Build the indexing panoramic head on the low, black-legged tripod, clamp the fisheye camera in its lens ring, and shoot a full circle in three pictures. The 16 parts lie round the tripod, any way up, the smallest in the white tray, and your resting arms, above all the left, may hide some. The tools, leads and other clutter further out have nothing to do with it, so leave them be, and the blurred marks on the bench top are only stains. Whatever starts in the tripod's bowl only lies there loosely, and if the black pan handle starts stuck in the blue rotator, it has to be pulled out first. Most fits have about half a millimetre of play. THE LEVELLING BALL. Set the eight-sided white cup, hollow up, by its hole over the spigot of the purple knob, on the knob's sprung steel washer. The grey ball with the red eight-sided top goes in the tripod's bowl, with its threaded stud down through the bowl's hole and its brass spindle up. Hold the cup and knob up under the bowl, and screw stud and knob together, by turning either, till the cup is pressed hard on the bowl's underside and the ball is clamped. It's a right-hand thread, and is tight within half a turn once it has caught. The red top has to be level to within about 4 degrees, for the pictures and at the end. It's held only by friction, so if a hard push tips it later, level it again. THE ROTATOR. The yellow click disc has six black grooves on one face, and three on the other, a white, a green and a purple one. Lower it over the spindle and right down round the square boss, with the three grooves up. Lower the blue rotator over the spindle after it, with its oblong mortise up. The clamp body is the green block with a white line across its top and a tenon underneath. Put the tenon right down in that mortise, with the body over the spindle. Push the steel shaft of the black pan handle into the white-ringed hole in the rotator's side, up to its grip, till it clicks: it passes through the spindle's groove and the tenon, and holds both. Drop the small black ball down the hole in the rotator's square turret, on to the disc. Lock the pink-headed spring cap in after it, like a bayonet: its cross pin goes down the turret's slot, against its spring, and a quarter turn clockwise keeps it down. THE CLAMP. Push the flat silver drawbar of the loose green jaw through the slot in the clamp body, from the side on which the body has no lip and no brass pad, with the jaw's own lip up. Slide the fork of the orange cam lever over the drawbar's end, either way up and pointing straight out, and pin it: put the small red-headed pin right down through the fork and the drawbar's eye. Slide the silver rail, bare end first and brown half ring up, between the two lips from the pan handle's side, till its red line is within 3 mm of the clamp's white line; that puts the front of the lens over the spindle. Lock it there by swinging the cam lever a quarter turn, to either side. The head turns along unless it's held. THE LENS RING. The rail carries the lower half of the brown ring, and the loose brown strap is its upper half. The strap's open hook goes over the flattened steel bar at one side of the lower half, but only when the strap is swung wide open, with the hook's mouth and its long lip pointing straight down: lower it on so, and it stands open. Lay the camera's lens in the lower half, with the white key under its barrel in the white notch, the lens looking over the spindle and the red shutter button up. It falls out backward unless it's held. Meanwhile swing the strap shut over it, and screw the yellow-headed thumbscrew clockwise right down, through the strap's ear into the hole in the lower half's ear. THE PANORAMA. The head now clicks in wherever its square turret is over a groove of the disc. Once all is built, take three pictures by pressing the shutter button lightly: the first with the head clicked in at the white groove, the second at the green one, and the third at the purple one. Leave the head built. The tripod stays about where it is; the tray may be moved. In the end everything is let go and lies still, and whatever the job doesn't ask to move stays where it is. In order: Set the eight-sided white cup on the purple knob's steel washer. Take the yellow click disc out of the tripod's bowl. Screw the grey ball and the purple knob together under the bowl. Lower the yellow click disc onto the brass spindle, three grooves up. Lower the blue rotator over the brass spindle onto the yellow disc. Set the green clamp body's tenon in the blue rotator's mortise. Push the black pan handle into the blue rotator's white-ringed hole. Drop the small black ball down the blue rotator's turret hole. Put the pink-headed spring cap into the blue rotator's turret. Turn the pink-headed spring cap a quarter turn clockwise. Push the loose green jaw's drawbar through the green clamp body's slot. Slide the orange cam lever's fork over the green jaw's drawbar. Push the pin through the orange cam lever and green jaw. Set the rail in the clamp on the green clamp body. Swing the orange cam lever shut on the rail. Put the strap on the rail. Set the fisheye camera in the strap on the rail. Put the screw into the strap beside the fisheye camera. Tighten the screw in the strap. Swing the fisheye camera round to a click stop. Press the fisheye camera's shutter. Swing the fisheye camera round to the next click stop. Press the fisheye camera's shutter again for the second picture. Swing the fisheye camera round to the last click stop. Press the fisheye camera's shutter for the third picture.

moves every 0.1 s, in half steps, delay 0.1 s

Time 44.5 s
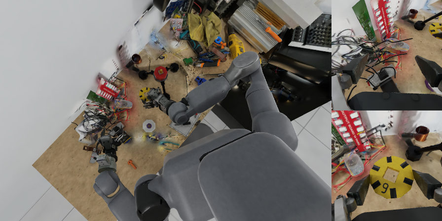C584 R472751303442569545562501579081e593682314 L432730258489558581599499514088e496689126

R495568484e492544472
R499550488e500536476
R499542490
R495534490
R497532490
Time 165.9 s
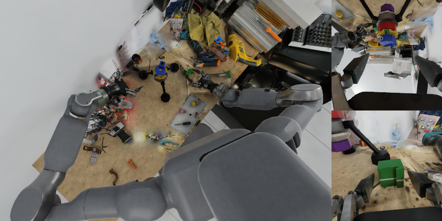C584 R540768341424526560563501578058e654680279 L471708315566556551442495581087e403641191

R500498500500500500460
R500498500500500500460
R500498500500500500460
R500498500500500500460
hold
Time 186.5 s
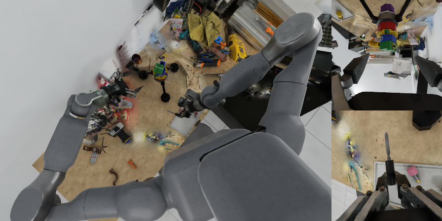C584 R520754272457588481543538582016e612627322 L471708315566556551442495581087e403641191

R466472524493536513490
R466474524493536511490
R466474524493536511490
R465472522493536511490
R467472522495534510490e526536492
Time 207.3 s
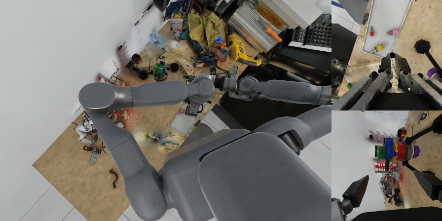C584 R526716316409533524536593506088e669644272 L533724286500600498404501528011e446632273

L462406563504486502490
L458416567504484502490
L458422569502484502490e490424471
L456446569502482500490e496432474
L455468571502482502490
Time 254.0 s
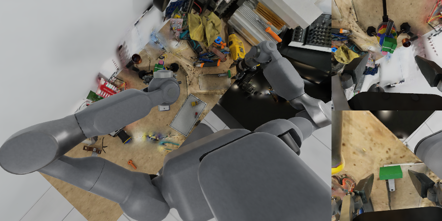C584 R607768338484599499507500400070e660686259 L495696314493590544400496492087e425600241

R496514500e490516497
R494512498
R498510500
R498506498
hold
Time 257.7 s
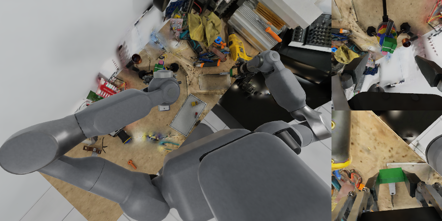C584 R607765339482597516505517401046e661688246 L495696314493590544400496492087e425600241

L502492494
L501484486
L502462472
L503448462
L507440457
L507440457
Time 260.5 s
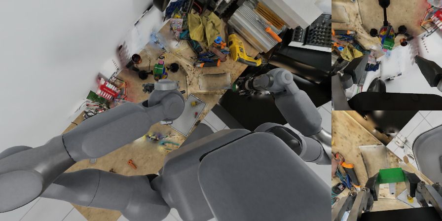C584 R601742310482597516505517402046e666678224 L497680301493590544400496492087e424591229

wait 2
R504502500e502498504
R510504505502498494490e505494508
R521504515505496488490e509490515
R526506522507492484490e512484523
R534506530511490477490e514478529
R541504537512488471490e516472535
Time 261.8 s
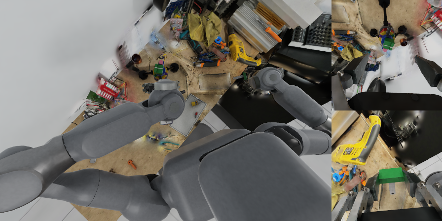C584 R620739331520589541535532412046e672665240 L497680301493590544400496492087e424591229

R519454581527468456490e510446567
R504442588531464458490e507442570
R486432589533458458490e503438570
R468428584533456456490e497438574
R445424578533452458490e489438579
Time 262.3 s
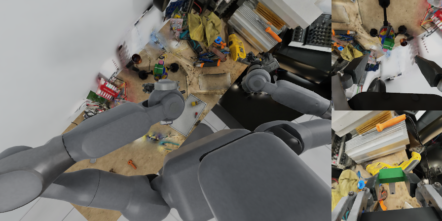C584 R622724352532564570570534437046e673653255 L497680301493590544400496492087e424591229

R421422571533448460490e483436579
R400424557533446460490e477436580
R380428540534442462490e471438580
R361436521532438464490e467444574
R354448500528440466490e459438577
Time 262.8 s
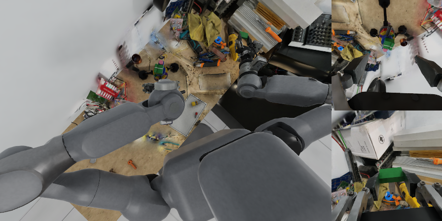C584 R595701368503526597599514493046e667636276 L497680301493590544400496492087e424591229

R345448484530436466490e451436577
R341464460528436470490e449444570
R352484438524438472490e446450564
R356496419520438475490e444454560
R370506406516438475490e443456554
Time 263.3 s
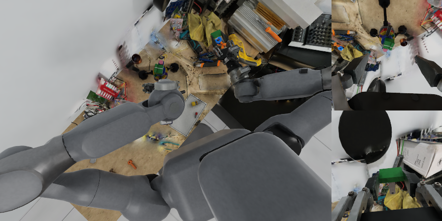C584 R556690358453505588587484547046e655623292 L497680301493590544400496492087e424591229

R383514396515440477490e443458548
R401516390515444481490e443466544
R416522387513448483490e445472542
R435528390509452483490e448474536
R449530397507458486490e452476529
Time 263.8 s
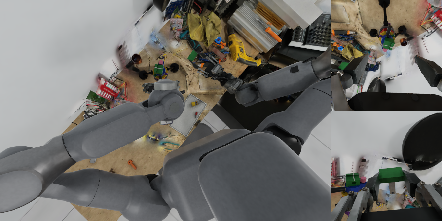C584 R530693331418506556551464578046e642614303 L497680301493590544400496492087e424591229

R464526406505464488490e458480525
R475524420503468488490e463482518
R484520433503474490490e471486514
R491512453504482494490e479492511
R496510472502490496490e486498507
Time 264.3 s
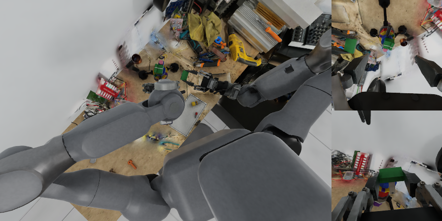C584 R524697313407511535527458586046e634610307 L497680301493590544400496492087e424591229

R499506490e494500504
R500504496
hold
hold
hold
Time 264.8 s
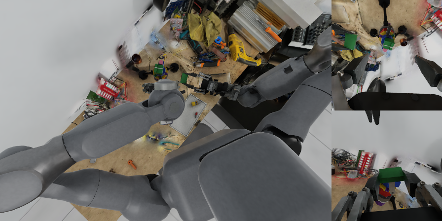C584 R523698311406512532524457587046e632609308 L497680301493590544400496492087e424591229

hold
R496498494502496500490e498498500
R483490479508486499490e492492503
R465480460520470499490e482482503
R454474443532456498490e470470504
R451476429542446495490e460460505
R456486415549438491490e454450501
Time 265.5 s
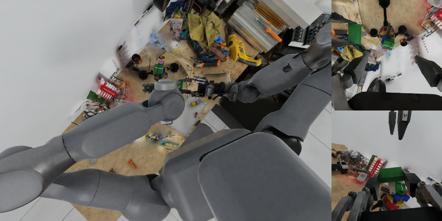C584 R516695300401510509502443582046e628606309 L497680301493590544400496492087e424591229

R470502410559430486490e448444495
R488522417567424484490e441438492
R508542435573422481490e435436486
R526558464579422479490e433434480
R536568502583424478490e432432474
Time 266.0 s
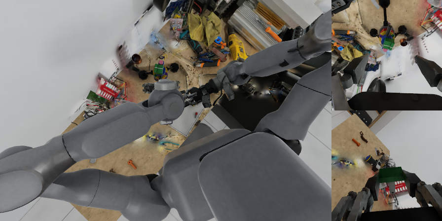C584 R514701277417535457452416524046e614592307 L497680301493590544400496492087e424591229

R541568543587426478490e432434468
R539560582587430478490e433436462
R528542614587436480490e435438456
R515520635583442482490e439444454
R500498644579446485490e445450452
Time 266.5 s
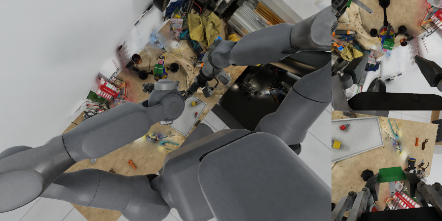C584 R525718292459583462451445432046e598577299 L497680301493590544400496492087e424591229

R485480641571452487490e451458455
R474466626561460490490e457464459
R471460604550468495490e466472464
R473464578538476497490e476480472
R481476547522488499490e485488483
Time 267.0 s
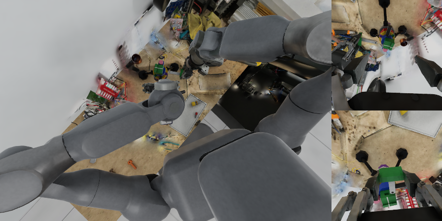C584 R522713322475597500480495402046e587568290 L497680301493590544400496492087e424591229

R489488521508496499490e493496492
R497494508
R498496504
R500496502
R500496502
R500496502
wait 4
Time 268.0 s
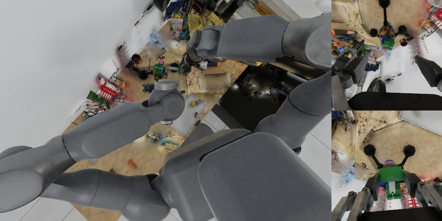C584 R521711326475597506483502401046e587568289 L497680301493590544400496492087e424591229

R498514502
R498530502
R500526500e526528536
R498524498e535532540
R488522497
R490524499
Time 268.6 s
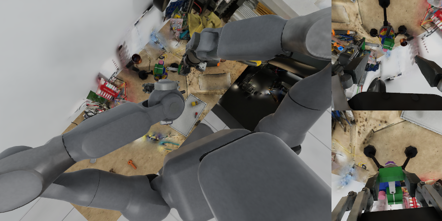C584 R520716326476597506483502401046e589572294 L497680301493590544400496492087e424591229

R494518502e512524525
R494516502e518524525
R494514498
R492512499
R490510503
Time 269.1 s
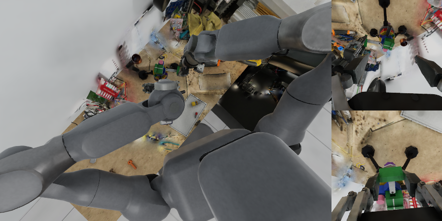C584 R519719326476597506484501401046e591576299 L497680301493590544400496492087e424591229

R488508503e503516516
R492506503e507512512
R496504500
hold
hold
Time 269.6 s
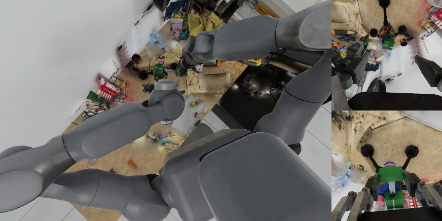C584 R518721327475597506484501401046e591578301 L497680301493590544400496492087e424591229

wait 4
R498496500502500502490
R498494498502498504490
R498496496
R498498498
R496498498
R494498498e506506506
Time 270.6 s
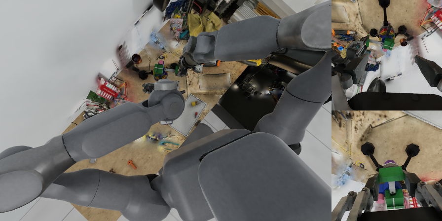C584 R517720327474596507484502401046e592578301 L497680301493590544400496492087e424591229

R492500499e507508508
R492500501
R494500500
R494500500
R494502498
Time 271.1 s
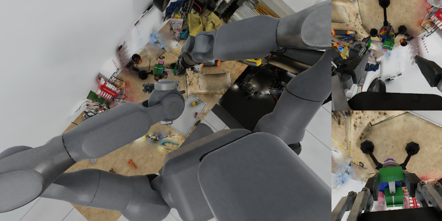C584 R515720327473596506484502401046e592579302 L497680301493590544400496492087e424591229

R490502501
R488500501
R488500501
R492500501
R490500501
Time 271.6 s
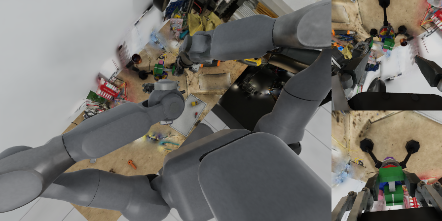C584 R513720328473596506484502401046e590579302 L497680301493590544400496492087e424591229

R488500501
R490500501
R490500501
R488500501
R490500499e500508506
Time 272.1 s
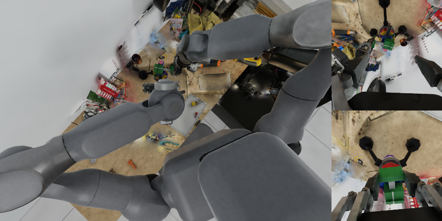C584 R511720328474596506484502401046e589580303 L497680301493590544400496492087e424591229

R490500499e501508508
R488500501
R490500501
R488500501
R486500501
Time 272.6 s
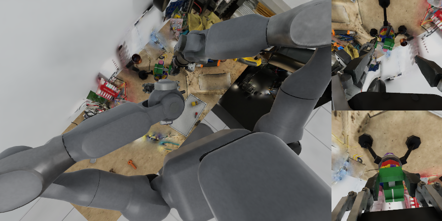C584 R508720328474596506484502401046e588581304 L497680301493590544400496492087e424591229

R490500501
R490500501
R488500501
R490500501
R490500501
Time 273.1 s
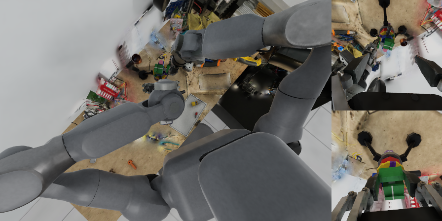C584 R506720329474596506484502401046e586582304 L497680301493590544400496492087e424591229

R488500501
R490500501
R490500501e500508506
R488500501e498508506
R488500501
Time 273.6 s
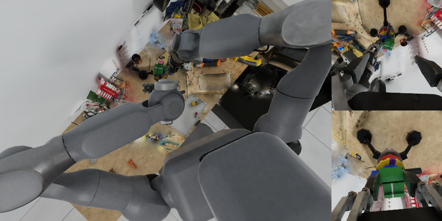C584 R503720329474596506484502401046e584583305 L497680301493590544400496492087e424591229

R490500501
R488500501
R492500501
R494500498
R494500498
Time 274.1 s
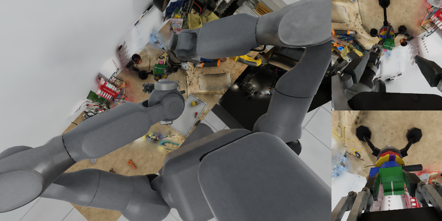C584 R501720330474596506484502401046e583583306 L497680301493590544400496492087e424591229

R494500500
hold
hold
hold
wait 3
L493494509498502496462
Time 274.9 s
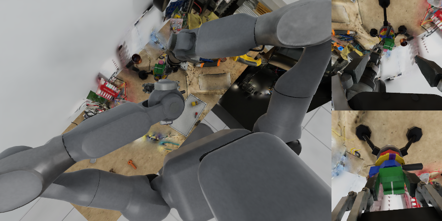C584 R500720330474596506484502401046e582584306 L497680301493590544400496492087e423592227

L483486517497502490462
L464470536497500480471
L451460549494502474489
L436450562494500468500
L432446567494502464500
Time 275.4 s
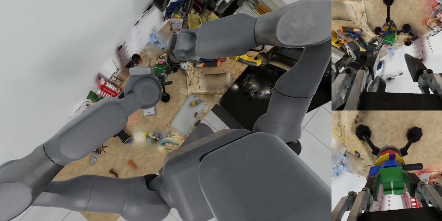C584 R500720330474596506484502401046e582584306 L489673309510591539401513497050e415601219

L435464546494498468500
L438482526492494476500e463586488
L453514487491492487500e462606495
L468536466491492491500e474572472
L479534461494496496500e488524465
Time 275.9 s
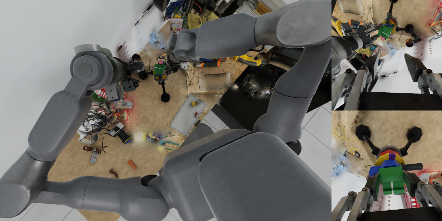C584 R500720330474596506484502401046e582584306 L475671312524591535405529490050e407619212

L479538457494496500500
L477546451492492503500
L474552448490490503500
L474550448492492503500
L472550448492492503500
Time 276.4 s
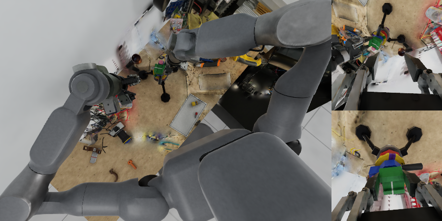C584 R500720330474596506484502401046e582584306 L469680301522592531405528483050e404624203

L474550448492492503500
L476550447492492503500
L474552446490490503500
L474550448490490503500
L474550448492492503500
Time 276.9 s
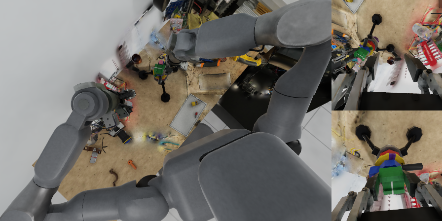C584 R500720330474596506484502401046e582584306 L463692289518595526407525474050e404629191

L474550446492492503500
L476550445490492501500
L476548447490492501500
L474550448492490503500
L476550447492492503500
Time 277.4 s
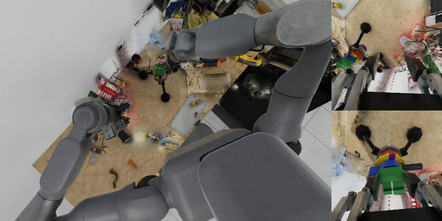C584 R500720330474596506484502401046e582584306 L456704276514597522409521465050e405635179

L478548445492492501500
L476548445490492501500
L476548445490492501500
L476548447492492503500
L476550445492490503500
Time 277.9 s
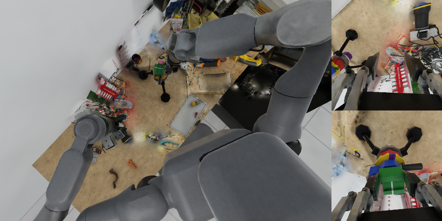C584 R500720330474596506484502401046e582584306 L449715263511598516411517457050e409639167

L480548445492492501500
L482548445492492501500
L484550443492492501500
L488548445492492501500
L496546442492492501500
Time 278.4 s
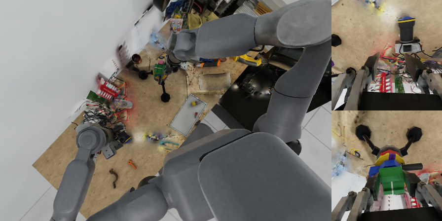C584 R500720330474596506484502401046e582584306 L443727250508599511415512449050e414641155

L502546440492492501500
L506544439494492500500
L508544439494494500500
L512546437494494500500e528478464
L512546437496494502500e526470468
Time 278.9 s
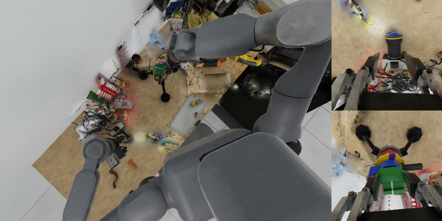C584 R500720330474596506484502401046e582584306 L442738236505600507418508443050e421641145

L510544435494494502500
L512542435494492500500
L512544437494492500500
L514544435494492500500e515466487
L514546435494494500500e510460495
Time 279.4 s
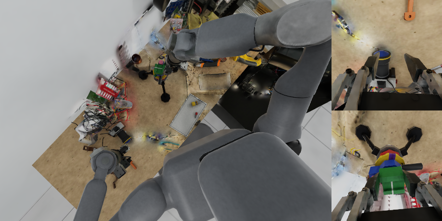C584 R500720330474596506484502401046e582584306 L444748222502600504422504438050e427635138

L510542435494494502500
L507526459496496500500
L508522465496496498500
L504524468498496500500e495478508
L503526462496496502500e493476511
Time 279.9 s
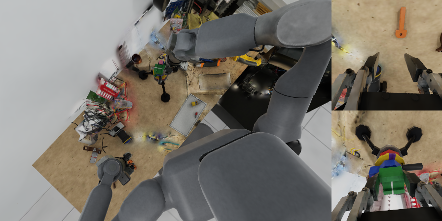C584 R500720330474596506484502401046e582584306 L445756211501600502424502435050e429630137

L502520468
L505516478498498500500
L503512482
L501510484
L499510486498498500500
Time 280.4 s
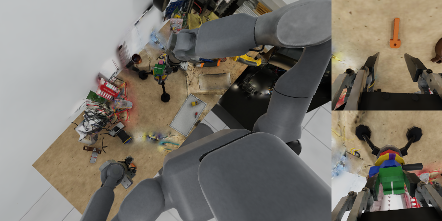C584 R500720330474596506484502401046e582584306 L446760205500600500425501434050e428627138

L501510486e491492511
L501510486e491492511
L499508488498498502500
L497506492
L502504494
